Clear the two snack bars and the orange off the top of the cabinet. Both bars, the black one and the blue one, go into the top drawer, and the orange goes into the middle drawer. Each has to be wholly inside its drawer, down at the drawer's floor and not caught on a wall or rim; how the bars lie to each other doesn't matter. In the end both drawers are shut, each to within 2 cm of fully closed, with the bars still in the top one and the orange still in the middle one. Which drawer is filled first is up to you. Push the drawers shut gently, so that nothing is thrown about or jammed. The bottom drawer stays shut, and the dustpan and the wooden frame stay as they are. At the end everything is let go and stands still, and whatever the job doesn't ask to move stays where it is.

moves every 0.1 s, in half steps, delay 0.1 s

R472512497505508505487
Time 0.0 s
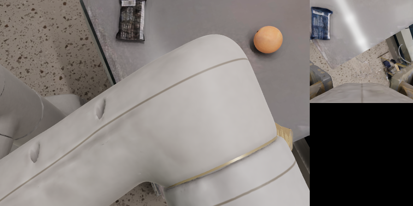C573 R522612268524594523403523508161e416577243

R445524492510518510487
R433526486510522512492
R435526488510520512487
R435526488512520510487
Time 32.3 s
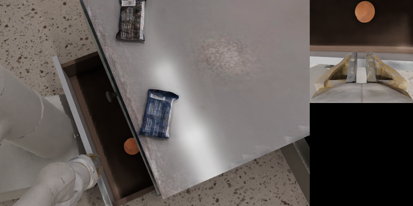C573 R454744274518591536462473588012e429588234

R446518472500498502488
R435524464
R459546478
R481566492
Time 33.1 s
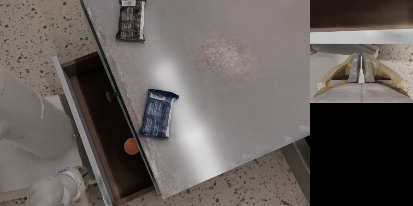C573 R442759267517592535462473588000e444604223

R543516522
R544506524502500498500
R566500530504502491500
R577498534506504487500
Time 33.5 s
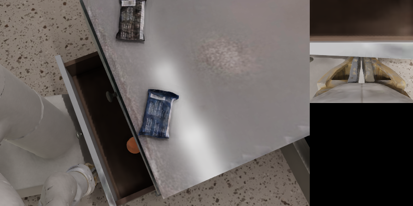C573 R450762270517592536462473589000e451608224

R579498535507504485500
R573498534507504485500
R569498533506504487500
R568498531506502489500
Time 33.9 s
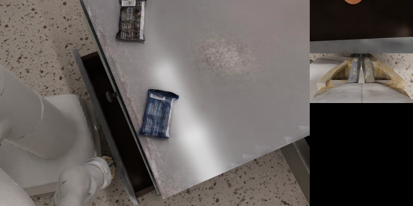C573 R463762275526589538463473589000e453610223

R545498522503500492500
R539496519503500494500
R535498519503500496500
R536500517503500494500
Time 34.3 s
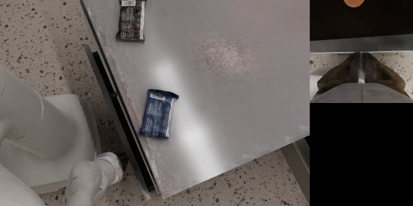C573 R473762280532586540463473589000e456613224

R530498514
R524498513
R519498509
R521498510
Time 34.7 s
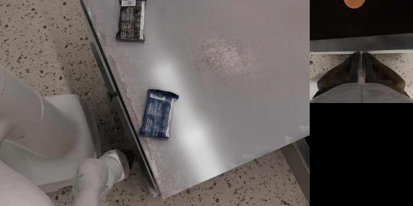C573 R478762282534585541462473588000e458614224

R519498509
R517498509
R515498509
R515498507
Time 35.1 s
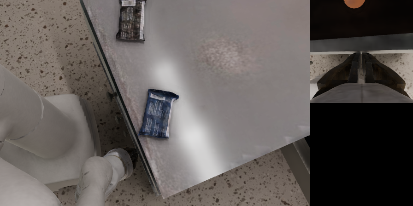C573 R481762283534585541462473588000e460614226

R513498506
R513498506
R511496506
R511496506
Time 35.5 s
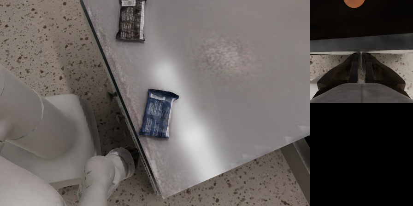C573 R482762283533585541462472588000e460613226

R511496506
R511496506
R511496506
R511496506
R511496506
R511496506
R511496506
R511496506
R511496506
R511496506
R511496506
R478470500500500498514
R444444494500500498508
R434424494500500500512
R444414506502498502507
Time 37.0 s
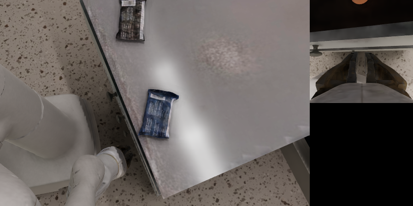C573 R474755283533585541463472588009e452606227

R463406524501496504517
R478404533501498506513
R487402540501496504519
R487402538501496504513
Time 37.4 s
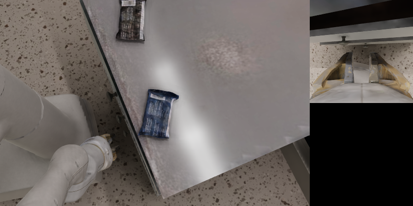C573 R466740288528586543464468588026e433591234

R489402541503496507518
R489402541503496507513
R489402541501498504518
R487404540501498504513
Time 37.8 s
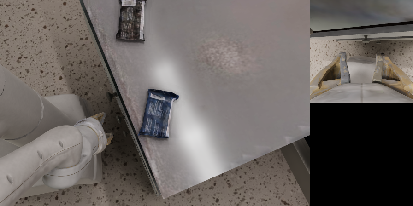C573 R462721297520587546463463585049e408579245

R494410546501496506519
R501414551501498508514
R517456542502496502507
R528494525
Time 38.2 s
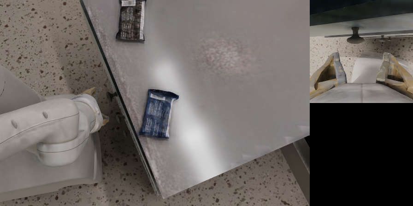C573 R461702308514587548465459584074e390574255

R521510518
R516508515
R512508510
R511506508
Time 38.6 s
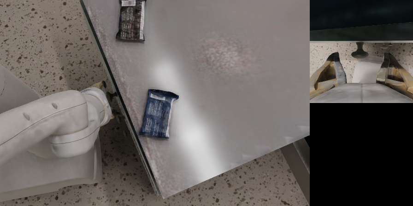C573 R466702312514587548464459584074e396574252

R507504507
R505504505
R505504505
R505504505
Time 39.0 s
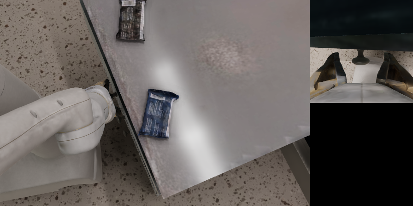C573 R467703313514586548464459584074e401575251

R505506505
R504504503
R500502500498500502460
R500502498498500502460
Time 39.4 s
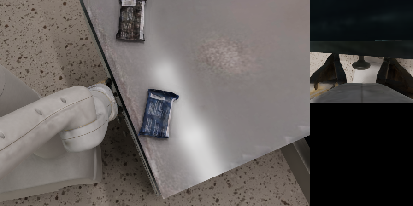C573 R469704314514587548464459584067e403575251

R500500498500498500460
R500498500500500498460
R502500498500502498469
R502500498500500500469
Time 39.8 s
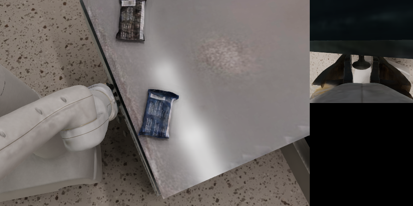C573 R468704314513587548464459584032e404575251

R500500498500500500469
hold
hold
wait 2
R474500487
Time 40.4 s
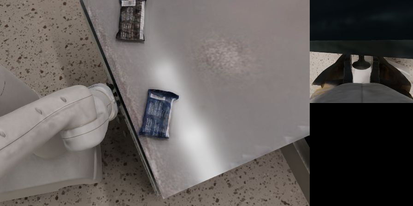C573 R468704314513587548464459584032e402575251

R446500474498498502490
R438500470497498506490
R440500471
R436500470497500504490
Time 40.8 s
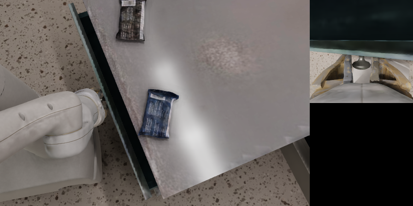C573 R459704310511587548463459583032e392574255

R440500471497500506490
R442500473
R442500473497502504490
R442500473497502506490
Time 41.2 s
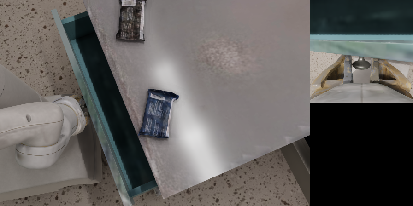C573 R447704305509588547463459583032e379573263

R468500484
R474500485
R474500485500500500490
R470500484
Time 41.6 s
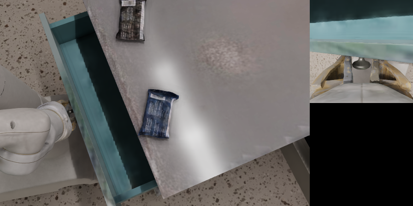C573 R440704302508588547464459584032e372573270

R478500488498500502490
R482500489
R485500491
R489500492
